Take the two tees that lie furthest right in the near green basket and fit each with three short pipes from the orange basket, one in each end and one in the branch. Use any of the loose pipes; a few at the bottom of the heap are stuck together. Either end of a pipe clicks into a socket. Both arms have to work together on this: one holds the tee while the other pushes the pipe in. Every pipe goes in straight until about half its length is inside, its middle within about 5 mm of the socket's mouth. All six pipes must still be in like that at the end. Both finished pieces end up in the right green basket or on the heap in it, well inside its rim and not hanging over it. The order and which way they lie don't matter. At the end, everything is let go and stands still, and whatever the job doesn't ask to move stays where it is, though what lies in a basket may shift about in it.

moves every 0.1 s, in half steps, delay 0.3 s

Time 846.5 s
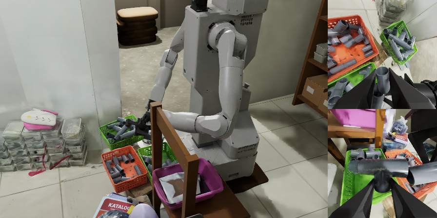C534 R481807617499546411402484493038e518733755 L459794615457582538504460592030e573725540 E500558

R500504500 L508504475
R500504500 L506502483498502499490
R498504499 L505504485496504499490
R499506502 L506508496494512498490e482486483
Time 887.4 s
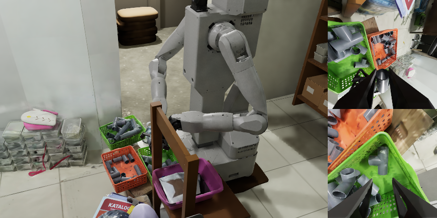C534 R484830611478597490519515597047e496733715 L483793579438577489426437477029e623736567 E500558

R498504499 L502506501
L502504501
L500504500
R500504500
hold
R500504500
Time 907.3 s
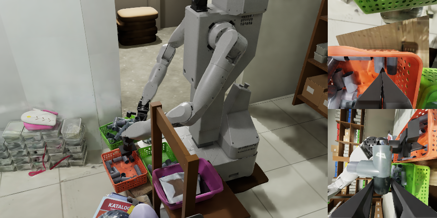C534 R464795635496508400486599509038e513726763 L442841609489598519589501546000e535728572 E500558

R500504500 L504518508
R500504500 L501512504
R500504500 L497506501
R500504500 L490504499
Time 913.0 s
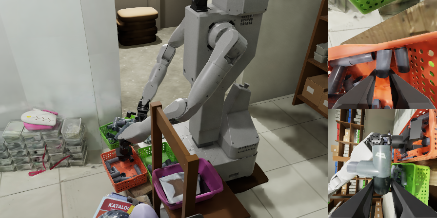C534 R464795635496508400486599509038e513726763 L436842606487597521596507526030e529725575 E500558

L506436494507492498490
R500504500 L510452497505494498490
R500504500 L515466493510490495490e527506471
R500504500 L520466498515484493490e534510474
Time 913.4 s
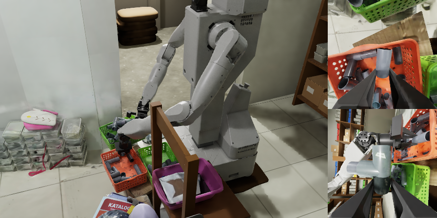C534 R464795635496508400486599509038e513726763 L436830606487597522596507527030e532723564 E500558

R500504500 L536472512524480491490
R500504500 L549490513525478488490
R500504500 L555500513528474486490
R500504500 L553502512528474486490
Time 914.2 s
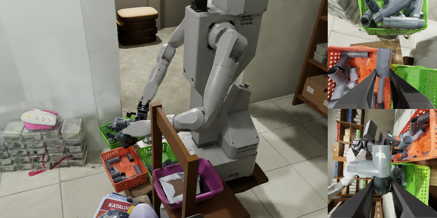C534 R464795635496508400486599509038e513726763 L446816610487587547585485550030e548726554 E500558

R500504500 L552498516528476486490
R500504500 L551496518530474487490
R500504500 L549498517530474487490
R500504500 L553500518528476486490
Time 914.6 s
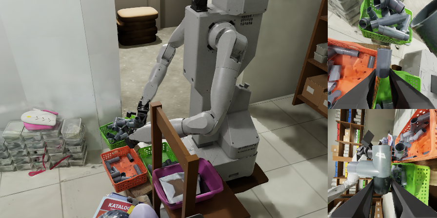C534 R464795635496508400486599509038e513726763 L453813614484577562573467560030e559730553 E500558

R500504500 L553500518528476486490
L552496520530476487490
R500504500 L551496518530474487490
R500504500 L552498520530474487490e578526531
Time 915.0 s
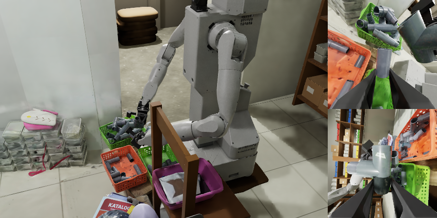C534 R464795635496508400486599509038e513726763 L460809617477564573559450563030e572734554 E500558

R500504500 L554498523530476487490
R500504500 L555498525531476485490
R500504500 L551496530532476486490
L548492533532476488490
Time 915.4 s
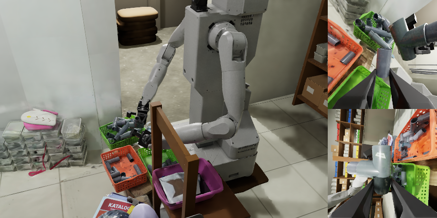C534 R464795635496508400486599509038e513726763 L468806619466551579543433561030e585738558 E500558

R500504500 L547492529532476488490
R500504500 L548490527532476488490
R497506484 L546492526530476487490
R496510469 L545494528529476489490
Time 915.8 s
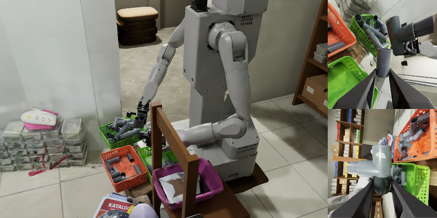C534 R464795635496508400486599509038e513726763 L476804622456537582527419551030e599740564 E500558

R495508454 L531494526527480490490
R494504451 L519494519522484493490
R495502465 L506498513512490496490
R495504473 L494494504507494498490
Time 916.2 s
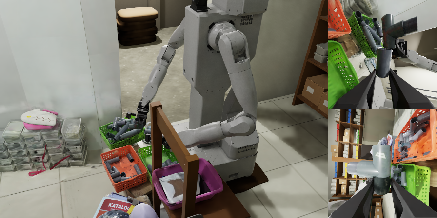C534 R463796632496508400486599509038e513727761 L483801625445525580513408537030e611741572 E500558

R495506477 L490498503505496498490
R495506479 L489496501504496499490
R496506482 L492498504
R497504484 L496500505504498499490
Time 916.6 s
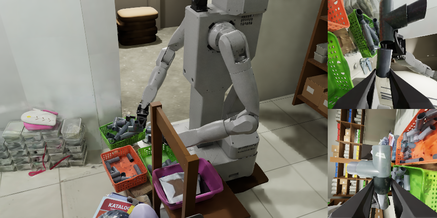C534 R463796625496507400486599507038e512730756 L484800627440520577507405531030e615742577 E500558

R499504491 L491500501
R499502496 L485500499
L485500501
L487500500e488504492
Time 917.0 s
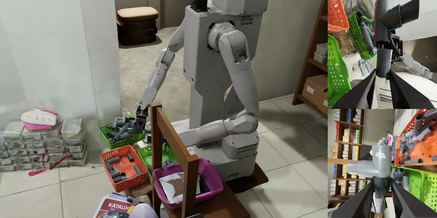C534 R462797623496508400486599508038e512731753 L483799627439519577507405529030e615742578 E500558

L491500501e491504490
L496502501
L499504496
L499504496
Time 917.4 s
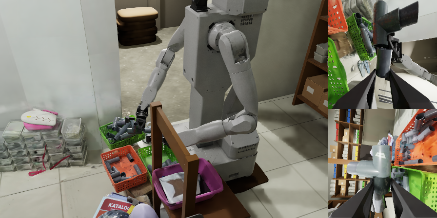C534 R462797623496508400486599509038e512731753 L481798628438518577507404528030e613743578 E500558

R500504500 L497504497
R500504500 L497504497
R500504500
R500504500
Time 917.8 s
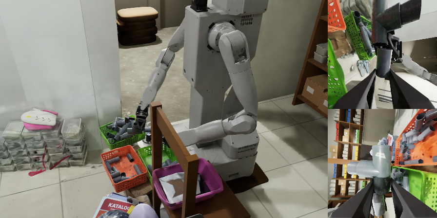C534 R462797623496508400486599509038e512731753 L481798629439518577507404527030e613743578 E500558

R500504500
R498504499
R500504500
R500504500
R499506502
R500504500
R500504500
R500504500 L496506501501498498490
R500504500 L490508503502494494490
R500504500 L482508502502492494490
R499504502 L479506505504494495490
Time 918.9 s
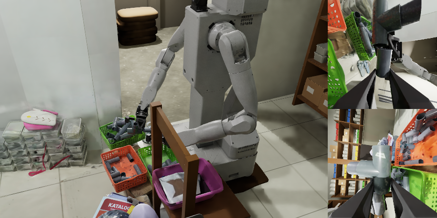C534 R462797623496508400486599509038e511731753 L481798628439518577507404528030e613743578 E500558

R500504500 L478504514
R502504501 L480504516
R503504499 L480502516
R504504499 L481504519
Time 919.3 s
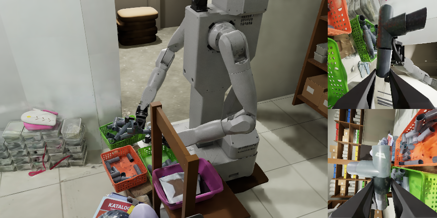C534 R462797623495508400486599509038e511731753 L478800627437520575502404527030e612744580 E500558

R507504498 L483504518499502502490
R505502498 L487504514
L492502499499512497490
L496498494499520496490e466496452
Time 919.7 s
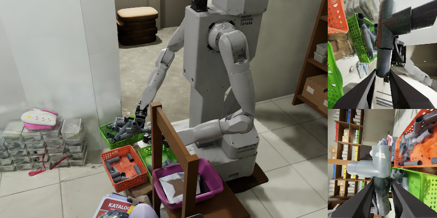C534 R461797623495508400485599509038e511731753 L476800630437520575501404526030e609745581 E500558

L494496485498524493490e455492434
R502500494 L496496475496526492490
R502500494 L486494474496522494490
R500504500 L477496480498518495490
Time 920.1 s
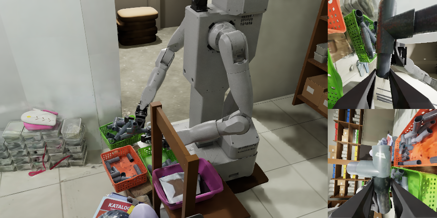C534 R461797623495509400485598509038e511731753 L474800630443521579501404526030e604745578 E500558

R496508505 L471498486499512497490e447490456
R496508505 L468500489e453490458
R499504502 L474498491
R503500497 L473498486
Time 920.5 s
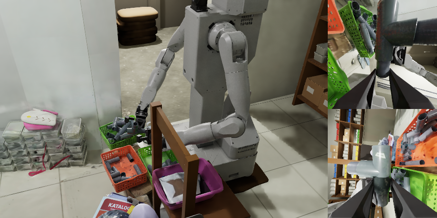C534 R462796622496508400486599508038e511731753 L473799627457524587501404527030e596742568 E500558

L475498492
R504506501 L481502493e478492473
R504506501 L482502492e482492473
R509504499 L483498488
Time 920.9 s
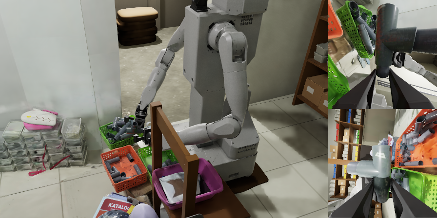C534 R461796622495508400485599509038e511731753 L470798626460524588501404527030e590741564 E500558

R508502494 L486498487
R507504498 L486500491
R507504498 L492500493
R507504498 L500502494
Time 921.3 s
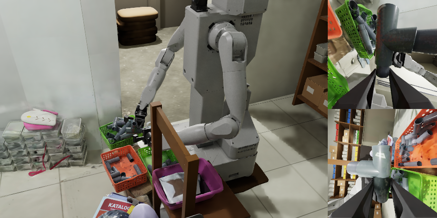C534 R460797623494508401485598509038e511731753 L469798627460524589501404526030e588739561 E500558

R507504498 L506502496
R507504498 L510506497e504492476
R504508499 L507506498e500492477
R502508501 L501504496
R493502502 L498504495
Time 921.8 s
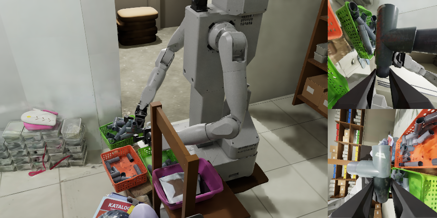C534 R460796623495508400485599509038e511731753 L470798627459524588501404526030e589739560 E500558

R492504504 L497504497
R492504504 L496504499
R492504504 L496504499
R495504502 L498504499
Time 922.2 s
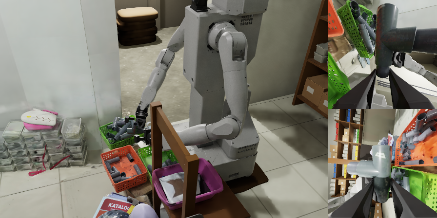C534 R462797622496508400486599508038e511731753 L471798626459524588501404527030e589738557 E500558

R497504503 L499504497
R497504503 L499506497
R497504501 L499504497
R498504499 L498504499
R500504500 L501504498
R499504502 L500506500
R499504502 L500506500
R500504500 L500504500
R501504498 L501504498
L500504500
R500504500 L500504500
R500504500 L500506500498500499520
R500504500 L500504500498500499520
L500504500500500500519
R496506501 L511500512
R496506501 L511504510
R494504500 L510506508
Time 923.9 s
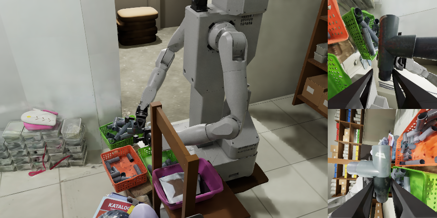C534 R462796622496507400486599508038e511731753 L469799624457526586502404529047e589738557 E500558

R493504502 L506506506
R496504501 L511504498
R497504501 L516500491
R498504499 L524498479501498498500
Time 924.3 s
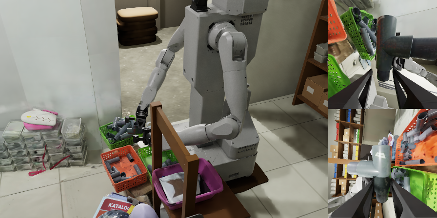C534 R462796622496508400486599508038e511731753 L469798625457525587502404528049e589738557 E500558

R500504500 L533498467499496496500e528482461
R501506503503496503490 L534496457498490493500e538478456
R504506506506490508490 L530496449497486490500
R506506508509484516490 L516488453498478487490
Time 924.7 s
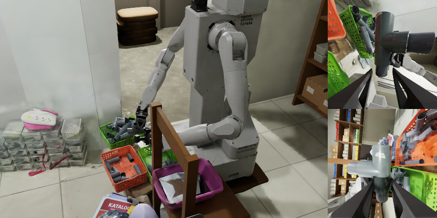C534 R462797622496508400486599508038e511731753 L472797624457524587501404527049e591737556 E500558

R499502510512482519490 L515488463500474481490
R497500509513478524490 L512486472503472480493
R496498511514476526490 L505486474501470479500e544492494
R498498512514474528490 L501486473501468477500e541494497
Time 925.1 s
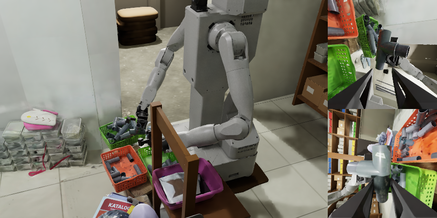C534 R466799623504513401479597512038e509730754 L475794614448529581490405528042e599733550 E500558

R500498513514474526490 L498482468501468479500
R502502513516474527490 L497482465501468479500
R500500513516474527490 L499486472501468479500
R498500512514474526490 L498484474501468479500
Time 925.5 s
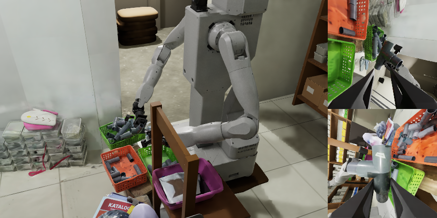C534 R466799626517525405460590517038e503725755 L474790608437537568470407523038e608731550 E500558

R498500512514474526490 L498484474501468477500
R499502510516474529490 L493488472501468479500e525526551
R501500511516474529490e478486501 L486496474501468479500e517538567
R501500511514474526490e479488499 L478516490503466480500
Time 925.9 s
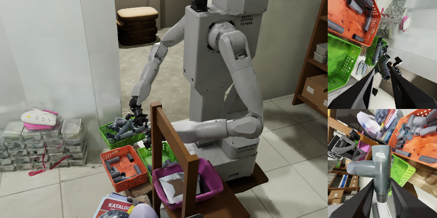C534 R468801629529540413441579517038e497721756 L473787601430548552451414514038e613731552 E500558

R505502510515474524490 L475532504505468479500
R501502511514474526490 L461542495505468480500e469552591
R499498508514474526490 L449550489502468482500e454554603
R494496504509484518490 L456540491500476487500e461544588
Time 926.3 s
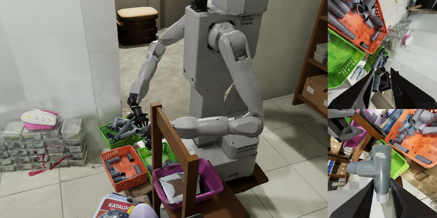C534 R471802631536555425425565512038e493717756 L469787594428560535437422502038e614736561 E500558

R494498504509486518490 L455548501503476486500e451540580
R501504511511482518490 L454554499503472484500
R503504510509484516490 L459544496502478488500
R499498504507486515490 L456540493500480487500
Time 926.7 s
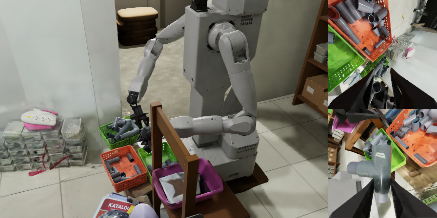C534 R472802633537567436415552505038e488713756 L463794592430568522429430490038e608743575 E500558

R498500506509484516490 L455550491500476483500
R495498502506488513490 L458542488498478487500e443516544
R496498501505490510490 L454540499501478490500e437514548
R501502503505490510490 L454548499501474485500
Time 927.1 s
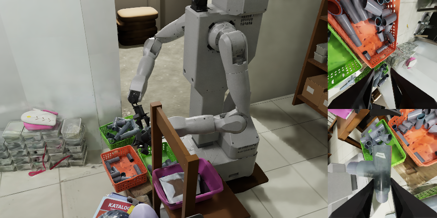C534 R473804636536575445410543498038e486711756 L456804591435575512425438478038e599747585 E500558

R499502502504492508490 L461546495501478485500
L454540497500480487500
R496500499 L452546492501476485500
L458542492500480487500
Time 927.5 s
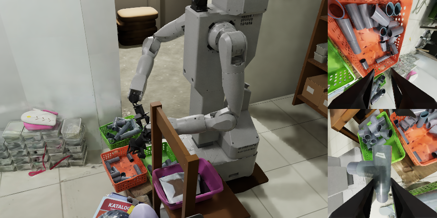C534 R473804637535580451407536493038e483710755 L449814588442582501423446465038e587749592 E500558

L458536498501484490500
L461536495499484491500
L469542491499484491500
L477520500499492496500
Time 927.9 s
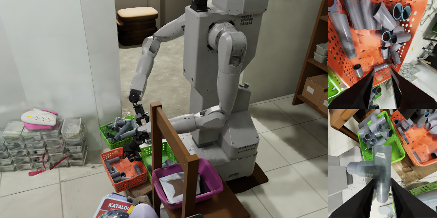C534 R473803637535580451407536493038e483709755 L441822587450587494424453454038e573748598 E500558

R500504500 L483518500501494496500
R500504500 L482520496501494498500
R500504500 L483522494499494497500e468496493
R500504500 L488518498e475496492
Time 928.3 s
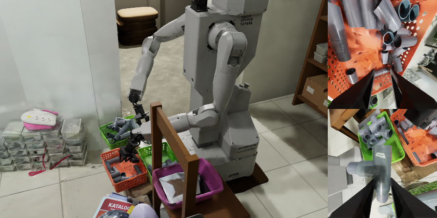C534 R473803637534580451407535492038e483709755 L437828586456589490426457448038e564747601 E500558

R500504500 L488514498501498498500
R500504500 L490514492
R500506500 L492516493
R500504500 L491514495
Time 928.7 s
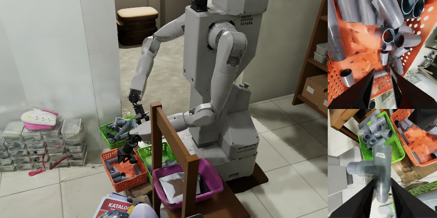C534 R473803637534580451407535492038e483709755 L434831586458590488427458446038e560746601 E500558

R500504500 L492512499
R500504500 L493506502
R500504500 L494502504
R500504500 L495502502
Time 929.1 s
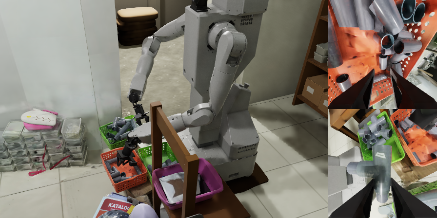C534 R473803637534580451407535492038e483709755 L434834583459590487427459445038e557745600 E500558

R500504500 L495502502
R500504500 L497502501
R500504500
R500504500 L500504500
R500504500 L500506500
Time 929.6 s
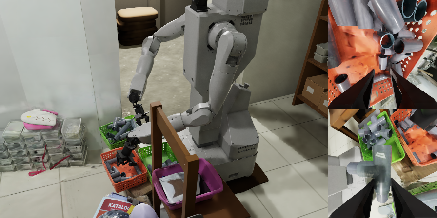C534 R473803637534580451407535492038e483709755 L433834583458590487427459445038e556745601 E500558

R500504500 L500504500
R500504500
R500504500
R500504500 L500504500
R500504500 L500504500
R500504500 L492508497500500494461
R500504500 L486514497501500490461
R500504500 L470518494502500488475
R500504500 L461518491503500486500
R500504500 L458520494504500482500
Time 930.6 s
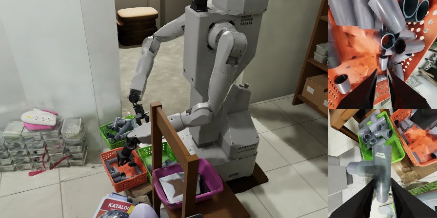C534 R473803637534580451407535492038e483709755 L433835583461591488426461445014e554744600 E500558

R500504500 L455518495504502482500
R500504500 L461518495502502488500
R500504500 L470518496501500492500
R500504500 L482520498
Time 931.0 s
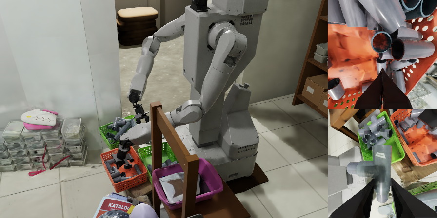C534 R473803637534580451407535492038e483709755 L428840581471595490423470444000e539737600 E500558

R500504500 L494522500
R500504500 L497520501
R500504500 L502518501
R500504500 L505510504
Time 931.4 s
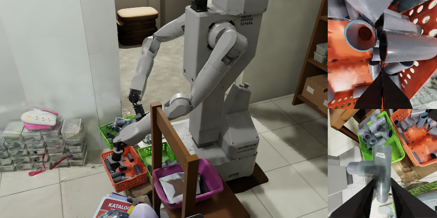C534 R473803637534580451407535492038e483709755 L423843580476596490421474444000e524728600 E500558

L502502507
R500504500 L508502507
R500504500 L521510507
L533518509
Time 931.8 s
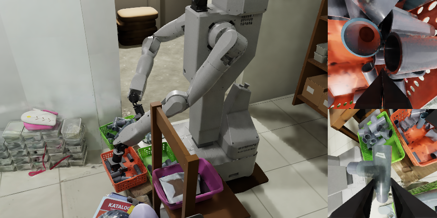C534 R473803637534580452407535492038e483709755 L423845581476597491421475444000e520724601 E500558

R500504500 L532514500
R500504500 L527512496
R500504500 L523512495
L514504496
